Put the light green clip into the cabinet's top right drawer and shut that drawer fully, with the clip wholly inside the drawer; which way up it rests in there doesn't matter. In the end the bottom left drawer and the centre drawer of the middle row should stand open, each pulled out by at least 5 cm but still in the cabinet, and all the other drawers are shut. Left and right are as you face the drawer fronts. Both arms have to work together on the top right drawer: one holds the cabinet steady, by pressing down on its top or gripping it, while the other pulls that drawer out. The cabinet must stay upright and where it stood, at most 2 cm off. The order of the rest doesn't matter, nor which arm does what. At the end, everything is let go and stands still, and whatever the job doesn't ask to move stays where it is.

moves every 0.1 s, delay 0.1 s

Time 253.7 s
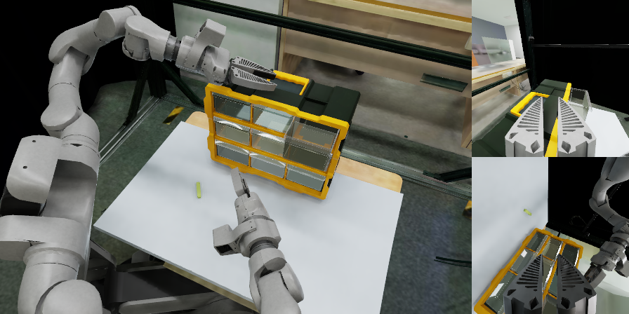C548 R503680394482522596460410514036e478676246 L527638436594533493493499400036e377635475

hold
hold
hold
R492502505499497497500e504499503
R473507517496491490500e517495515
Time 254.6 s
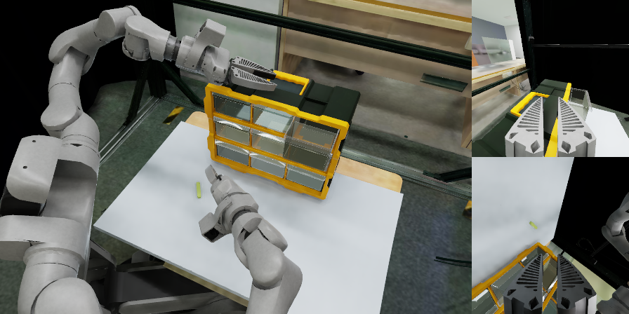C548 R484690405469545584431429513036e491668260 L527638436594533493493499400036e377635475

R466544510482471450500e533435566
R487540502484475453500e520435561
R501529499488480461500e509445548
R505515498493488475500e502464530
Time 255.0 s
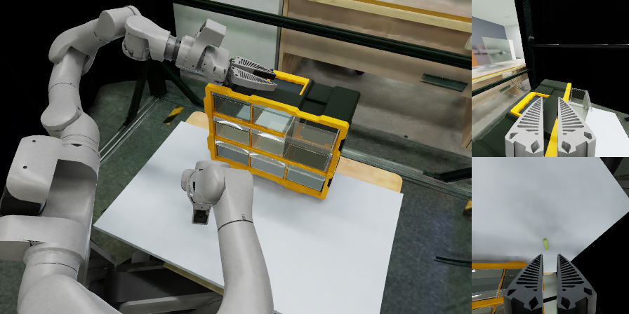C548 R473708408484580558401485494036e503647282 L527638436594533493493499400036e377635475

R503505500497495489500e500484514
R501501501499498496500
hold
R502500501
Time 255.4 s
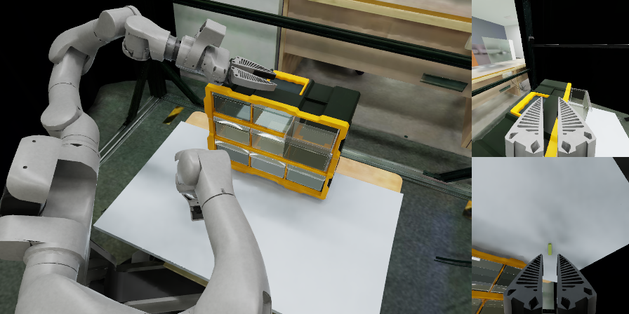C548 R474711407492584553401499486036e504639289 L527638436594533493493499400036e377635475

R503500501
R503500501
hold
hold
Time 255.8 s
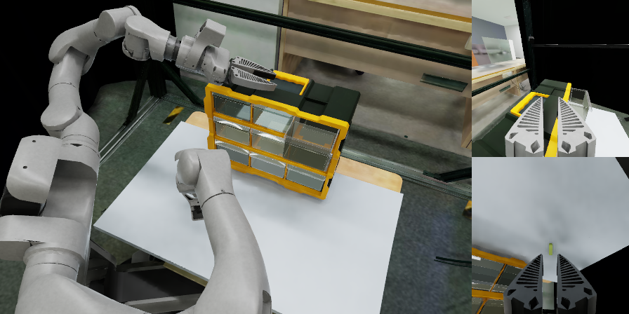C548 R474711408493584553401500486036e504639289 L527638436594533493493499400036e377635475

hold
R499505501
R499509503
R497509503
R496508504
R496509504
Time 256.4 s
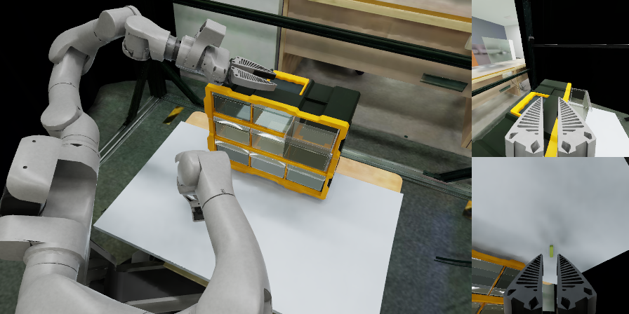C548 R475714408493585553401501486036e504641290 L527638436594533493493499400036e377635475

R496509504
R496506503
R497505503
R497506504
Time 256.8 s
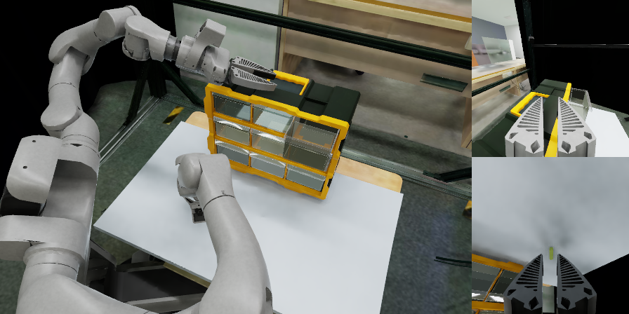C548 R475717409493585553401501486036e504643291 L527638436594533493493499400036e377635475

R497507504
R497506503
R498503503
R498503503
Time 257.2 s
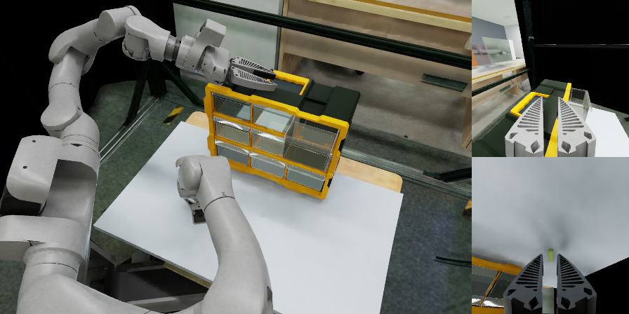C548 R474719409493585553401501486036e504644291 L527638436594533493493499400036e377635475

R498504503
R498504503
R498504503
R498504503
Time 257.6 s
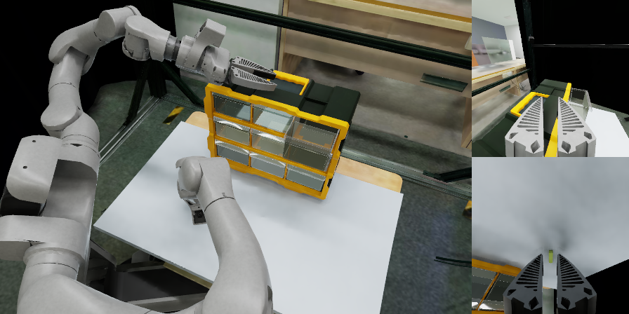C548 R474720410493585553401501486036e505645292 L527638436594533493493499400036e377635475

R498503503
R498503503
R499504503
R499504503
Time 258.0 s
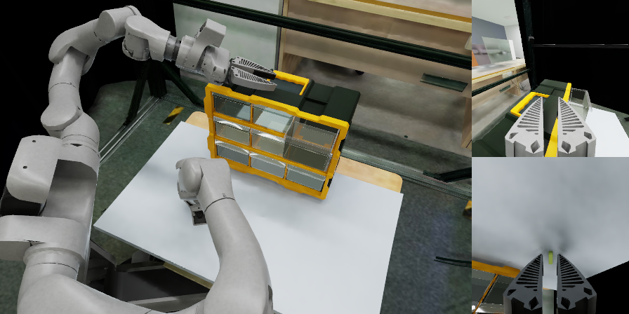C548 R474722410493585553401501486036e505646292 L527638436594533493493499400036e377635475

R498504503
R498503503501500501484
R498503503501500501484
R497502502501500502492
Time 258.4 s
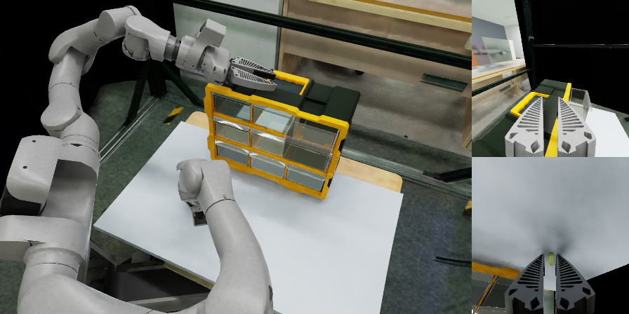C548 R474723411493584553401501486024e505647292 L527638436594533493493499400036e377635475

R497501502
R498500502
R498500502
R498500502
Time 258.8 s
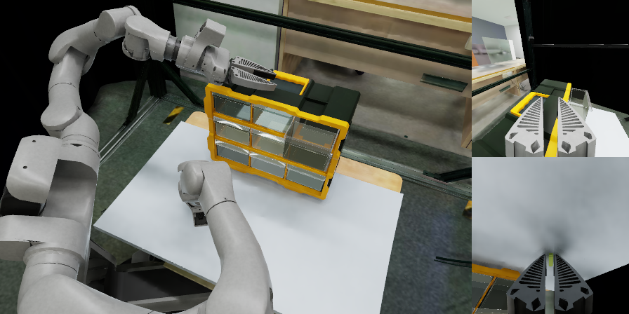C548 R474723411492584553401500486019e505648292 L527638436594533493493499400036e377635475

R498500502
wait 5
R499500499
R499500499500500500493
R499500499500500500493
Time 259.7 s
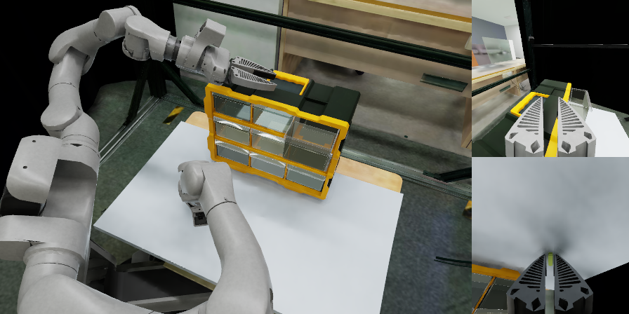C548 R474723411492584554401500486018e505648292 L527638436594533493493499400036e377635475

R499500500500500500495
hold
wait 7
R500500500500500500494
R500500500500500500494
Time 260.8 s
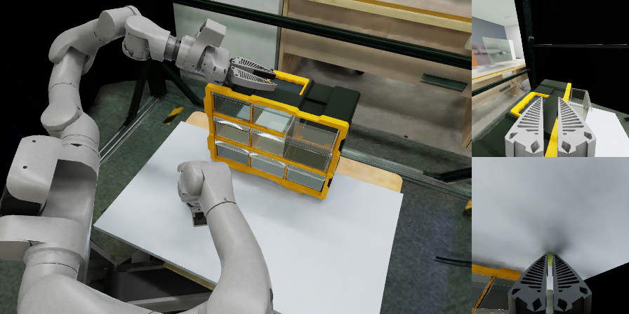C548 R473723411492584554401500486011e505648292 L527638436594533493493499400036e377635475

hold
hold
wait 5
R501495498
R501490497
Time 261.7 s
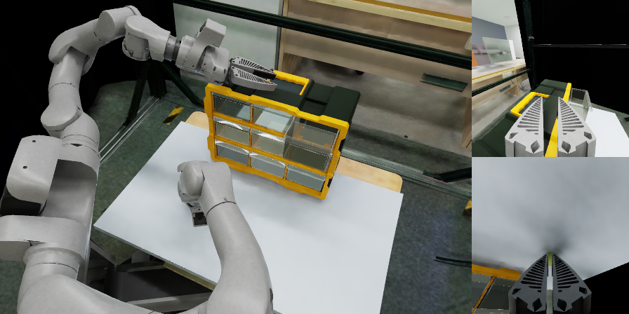C548 R473723411492584554401499486009e505648292 L527638436594533493493499400036e377635475

R502485496
R503483495
R504483495
R504488496
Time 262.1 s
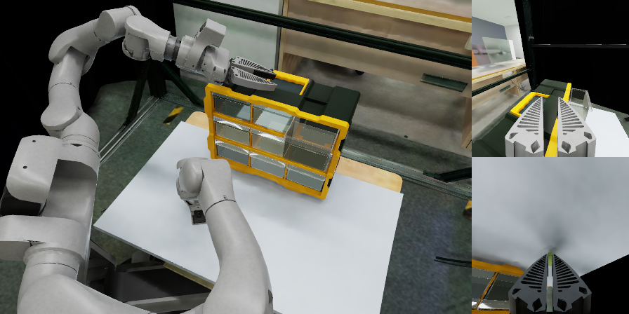C548 R473718410491584554401499486009e504645291 L527638436594533493493499400036e377635475

R504488496500500499490
R503486495500500499490
R503484494500500499490
R503488496
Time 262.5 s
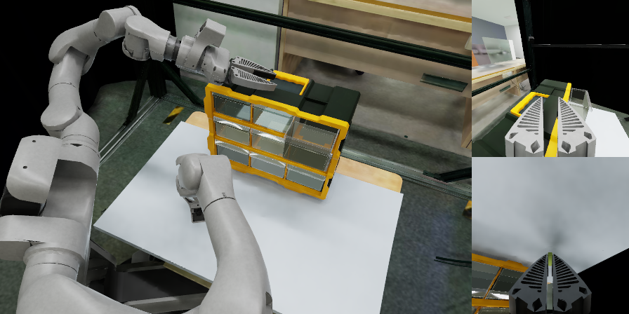C548 R473714409492584554401499486009e504642289 L527638436594533493493499400036e377635475

R503493498
R502497499
R503497499
R502498499
R502498499
R502498500
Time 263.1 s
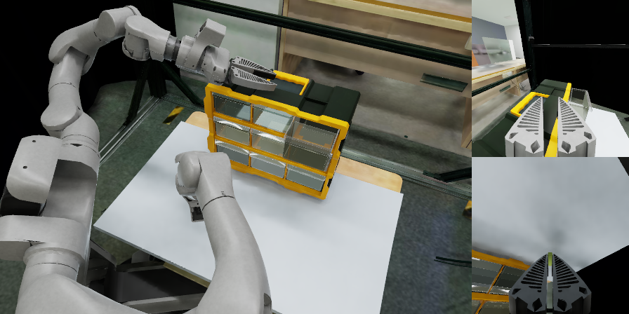C548 R474712408492584554401499486009e504641288 L527638436594533493493499400036e377635475

hold
hold
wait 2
R502497502500501499490e500497501
R506489506502504499490e499490500
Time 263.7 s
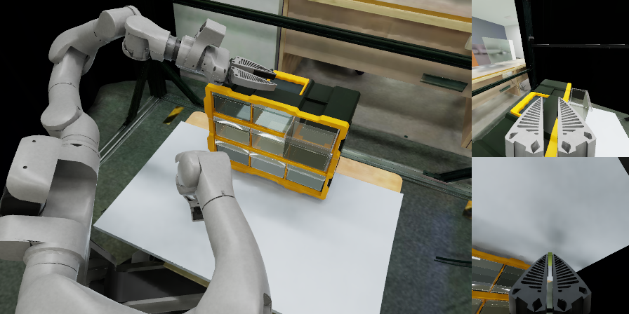C548 R474711408492584554401500486009e504639288 L527638436594533493493499400036e377635475

R513477513504508499490e497481499
R521465518505513499490e494472498
R531455521506518498490e491464499
R538447521507522497490e488459498
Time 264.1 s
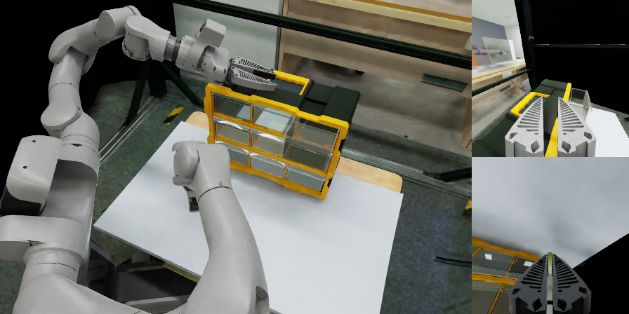C548 R479701412500581558400500500009e502632288 L527638436594533493493499400036e377635475

R544441517507525496490e484455497
R548438509507528496490e480453496
R549437501507530497490e477454495
R547437491506531497490e474456494
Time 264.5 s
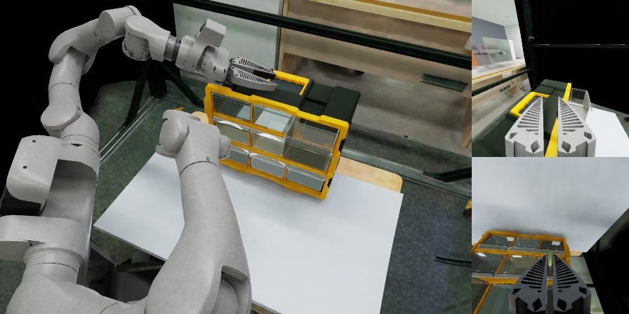C548 R495679417523576560406501535009e496615287 L527638436594533493493499400036e377635475

R544441482505531497490e472458495
R537447476504529498490e472462495
R528454473503526499490e474468496
R520463473502522499490e477474496
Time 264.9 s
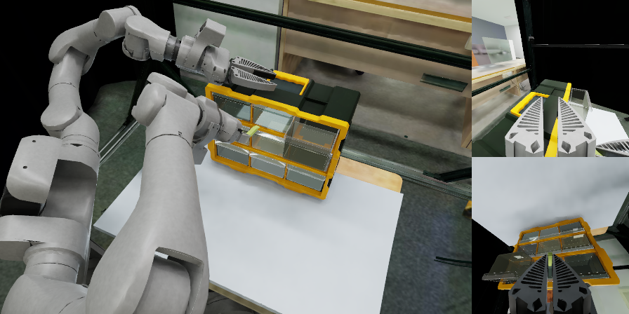C548 R509659409547573549428499569009e486600285 L527638436594533493493499400036e377635475

R514474477501517500490e482481497
R509484485501511500490e489489498
R505493494501505499490e495495499
R503499498
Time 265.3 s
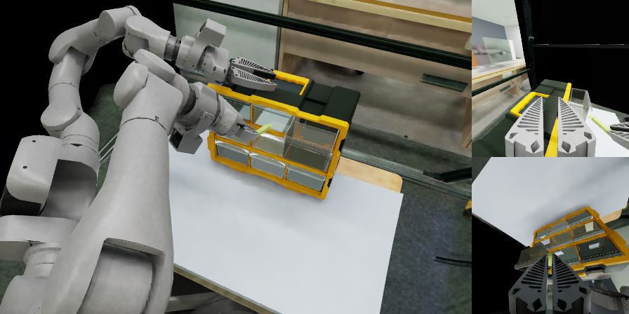C548 R513650402556572541443498582009e479593284 L527638436594533493493499400036e377635475

R502501498
R503501498
R502501498
R502502499
R502501499
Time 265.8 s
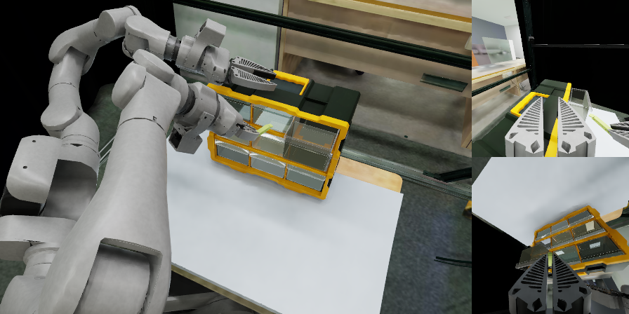C548 R513649401556572540444498583009e479593284 L527638436594533493493499400036e377635475

hold
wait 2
R502499501501501501490e500500502
R504498504503505504490e501500504
R508495509507510509490e501499508
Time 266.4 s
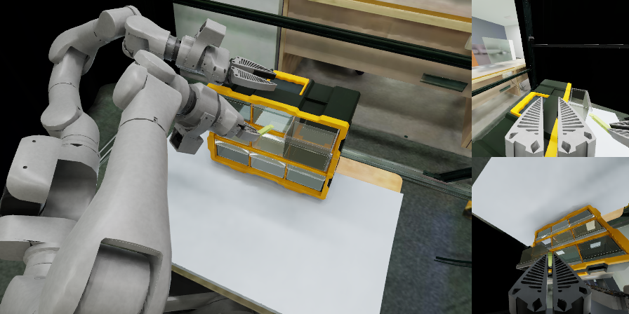C548 R514649401556572540445497583009e479593284 L527638436594533493493499400036e377635475

R513494512510515514490e502499511
R518491515513520517490e502499514
R524489516515525519490e502499517
R530489515517529520490e502500518
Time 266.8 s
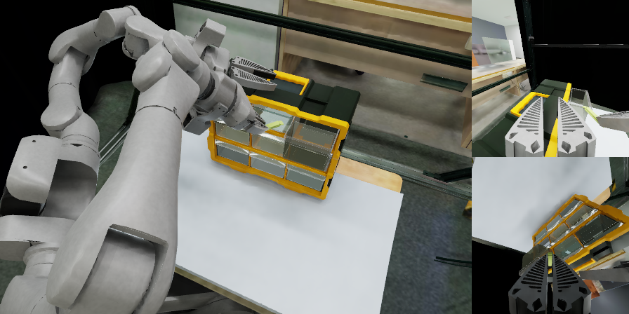C548 R520647406551577539469475592009e480593288 L527638436594533493493499400036e377635475

R535488512518532521490e502500519
R539489508519535523490e502501521
R541489504519537523490e502501522
R540491500519538523490e502502523
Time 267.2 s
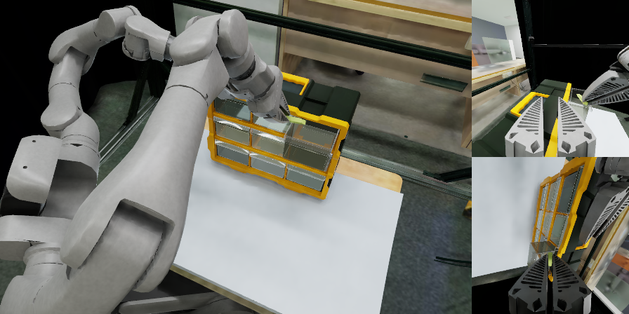C548 R534642409543582537523450583009e480593296 L527638436594533493493499400036e377635475

R535494497518538523490e501503524
R531495495517538523490e501503524
R524496494516536522490e500504524
R516496494516533521490e500504521
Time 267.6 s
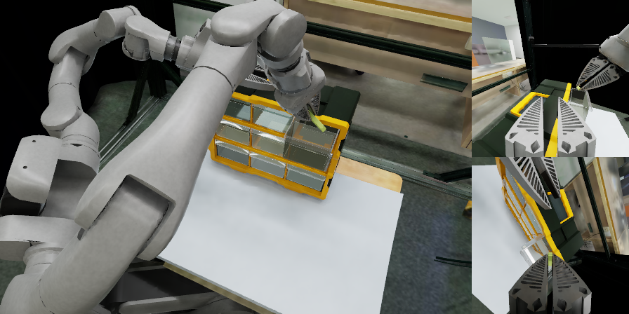C548 R548639406536586537575450543009e481593304 L527638436594533493493499400036e377635475

R508497496515530520490e500504519
R504496498513527519490e499504519
R499496501511523517491e499504519
R494495504510518514490e499504515
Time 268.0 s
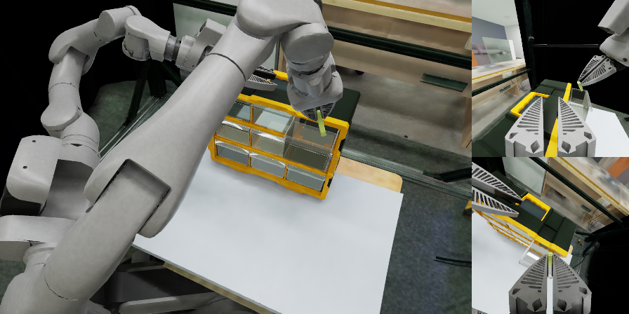C548 R551637404528586542595470498009e480594312 L527638436594533493493499400036e377635475

R492496505508514512490e500503510
R495498504506510509491e500503508
R495499505504505505491e500502504
R498500502502502502490e501501500
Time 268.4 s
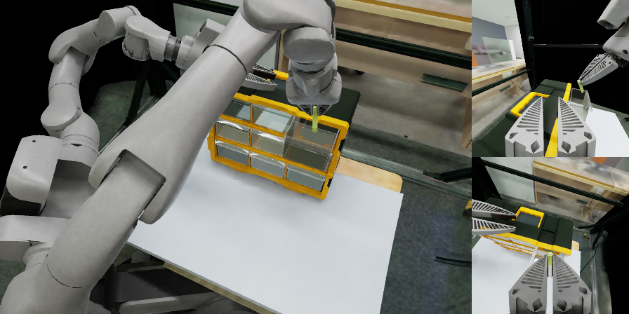C548 R549636405524586546596485479009e480595316 L527638436594533493493499400036e377635475

R498501502
R498502502
R498502503
R498502503
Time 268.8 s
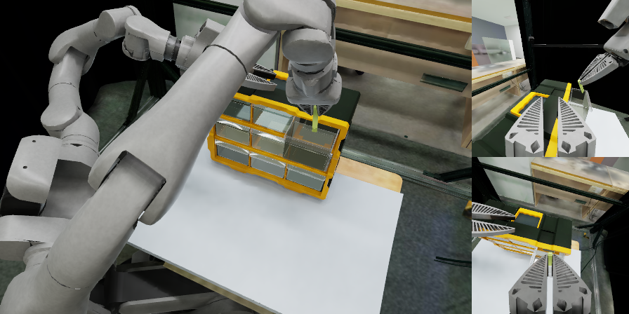C548 R549635405524585546596485477009e480595316 L527638436594533493493499400036e377635475

R498501503
hold
hold
hold
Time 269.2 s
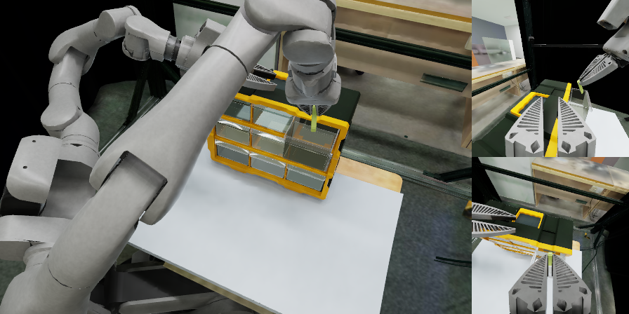C548 R548636406523585547596486477009e480596316 L527638436594533493493499400036e377635475

R500505500
R500510500
R501513498
R501513498
R500513498
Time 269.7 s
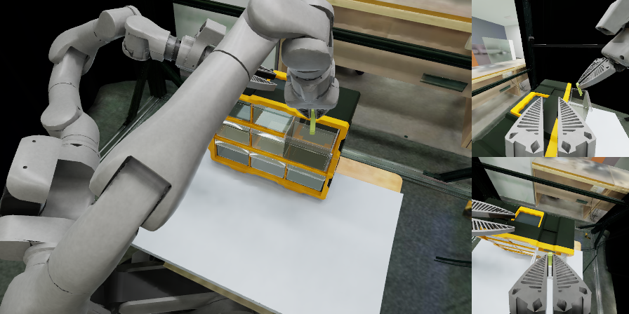C548 R548639406523585547596486477009e481596313 L527638436594533493493499400036e377635475

R500513498
R501513498
R501514499e499497492
R500514499e498496492
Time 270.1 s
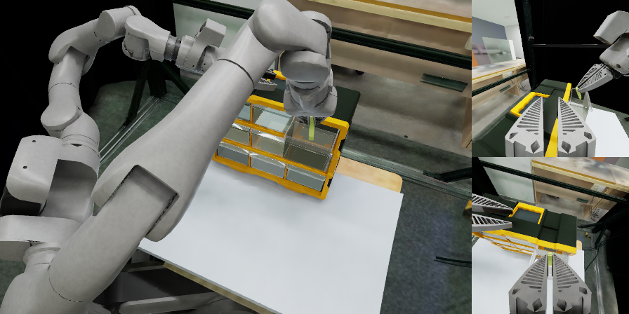C548 R548645406523585547597487477009e482596310 L527638436594533493493499400036e377635475

R502508499
R502504499
R502504499
R501506500
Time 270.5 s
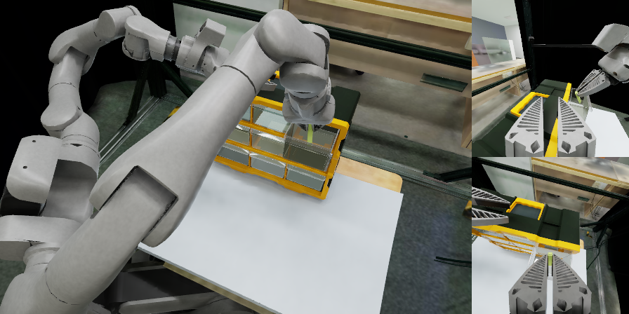C548 R548649406523585547596487477009e482595308 L527638436594533493493499400036e377635475

R500507501
R500507501
R500507501
R500506501
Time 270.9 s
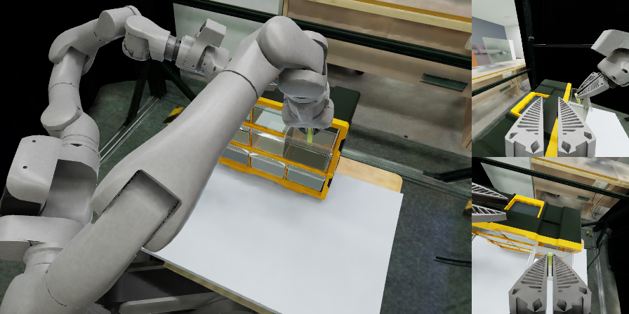C548 R548652406523585547596486477009e483596307 L527638436594533493493499400036e377635475

R501505501e497497497
R501505501e497496498
R501502500
R501502500
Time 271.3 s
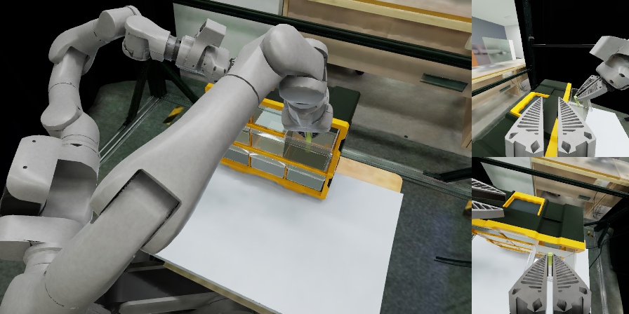C548 R548654406522585547597487477009e483595306 L527638436594533493493499400036e377635475

R502502499
R502502499
R502502500
R502502500
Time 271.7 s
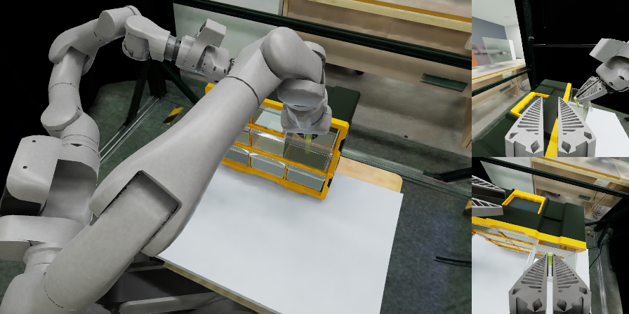C548 R548655406523585547596487477009e483595305 L527638436594533493493499400036e377635475

R501504500
R501505500
R501505500
R501504500
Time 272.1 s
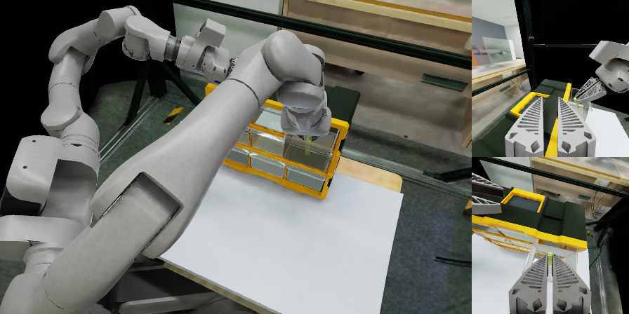C548 R548657406523585547596486477009e483595304 L527638436594533493493499400036e377635475

R501504500
R501502501
hold
hold
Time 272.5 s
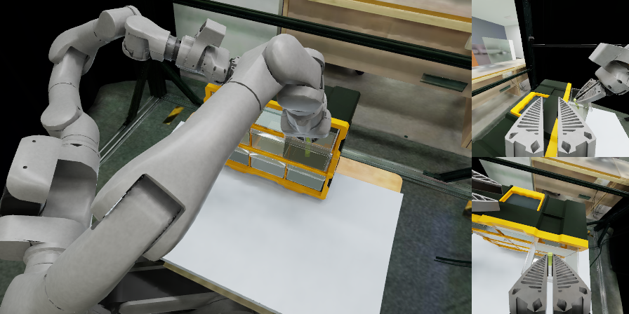C548 R548658406523585547596487477009e483596304 L527638436594533493493499400036e377635475

hold
R500500501500500500514
R500500500500500500511
R501500500500500500509
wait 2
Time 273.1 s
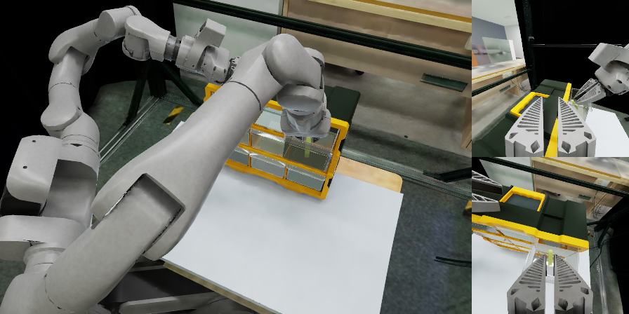C548 R548658406523585547596487477018e483596304 L527638436594533493493499400036e377635475

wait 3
R501494499
R501488499
R500490499
R500489498
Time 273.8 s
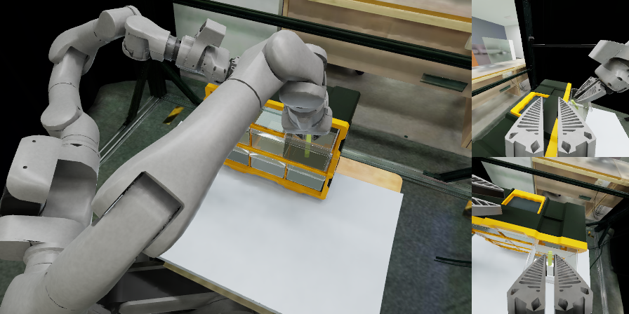C548 R548656406522585547597487478018e483596305 L527638436594533493493499400036e377635475

R500486498
R501488498
R500488498
R500486498
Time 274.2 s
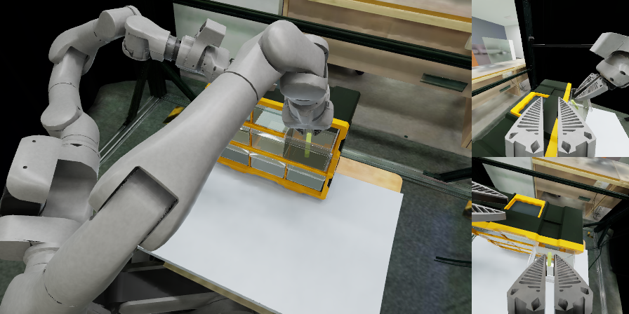C548 R548652406522585547597487478018e482595307 L527638436594533493493499400036e377635475

R501488499
R501488499
R500486498
R500489498
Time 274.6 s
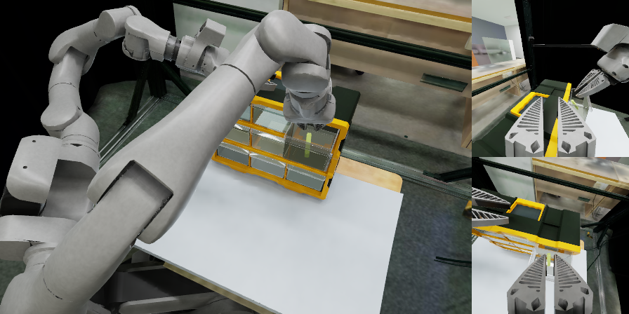C548 R548648406522585547597487478018e481594309 L527638436594533493493499400036e377635475

R500488498500501499507
R500485498500501499507
R500488499500501500505
R500495499
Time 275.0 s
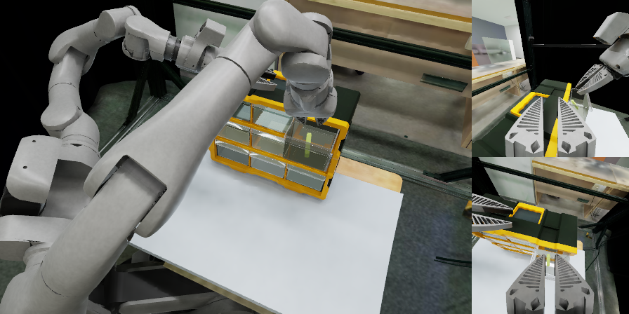C548 R548643406523585547597487477023e480594310 L527638436594533493493499400036e377635475

R500498498
R501499498
R501499498
Re496496499
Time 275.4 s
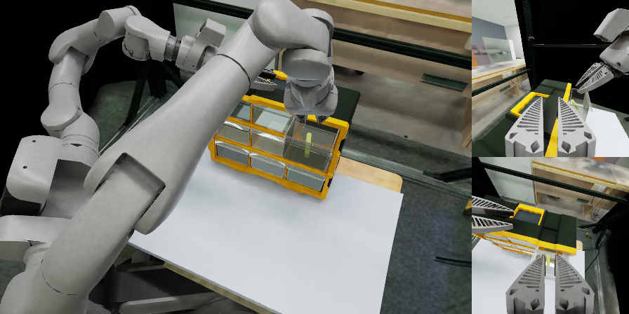C548 R548643406523585547597487477024e480594311 L527638436594533493493499400036e377635475

Re496496499
R497496503
R498498502
hold
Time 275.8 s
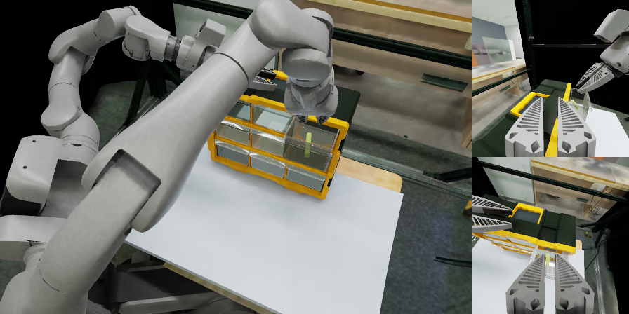C548 R548643406523585547596487477024e479593312 L527638436594533493493499400036e377635475

hold
hold
hold
hold
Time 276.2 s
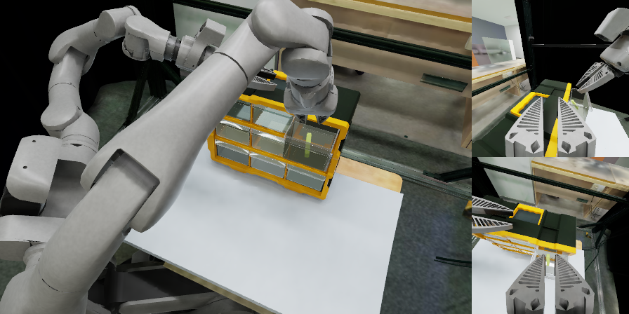C548 R548642406523585547596487477024e479593311 L527638436594533493493499400036e377635475

R501501498500497499500e502500495
R503503493501492499500e507503482
R502505486502485499500e514507466
R498510479503478498500e519514453
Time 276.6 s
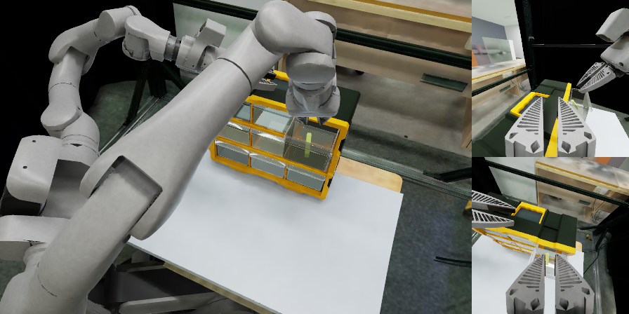C548 R548643404521585549598485485024e480594306 L527638436594533493493499400036e377635475

R490513473504473497500e519519443
R483515468504472497500e516524441
R479515467503474496500e512525447
R480514470502478495500e507523457
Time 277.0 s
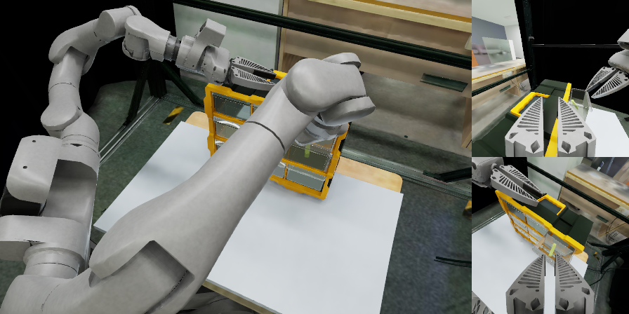C548 R544647394506582556596479520024e486600287 L527638436594533493493499400036e377635475

R486510479501486497500e504516472
R494505491501494499500e502508489
R499502498
hold
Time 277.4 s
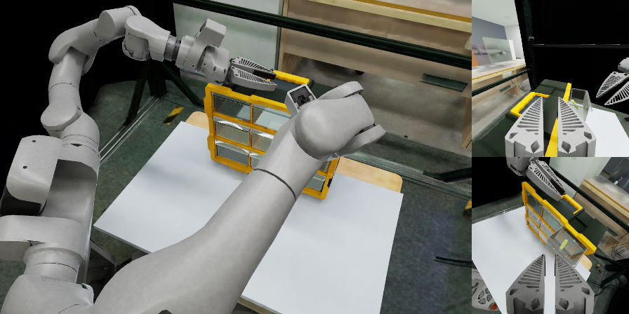C548 R539650387500581558590475535024e487605277 L527638436594533493493499400036e377635475

R501502499
R501502499
hold
hold
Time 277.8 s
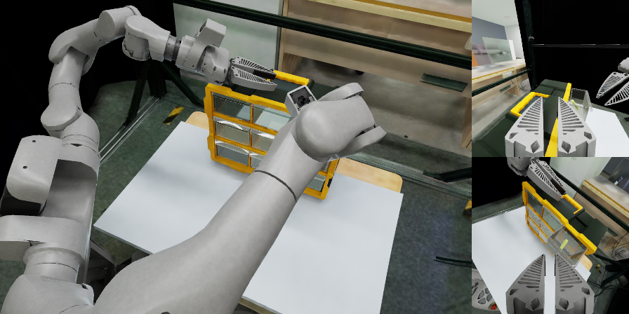C548 R539650387500581558590475535024e487606276 L527638436594533493493499400036e377635475

hold
R502505500501498498500e503506496
R505518500505492494500e508523482
R506530499510486490500e511544467
R501534498513484488500e509556458
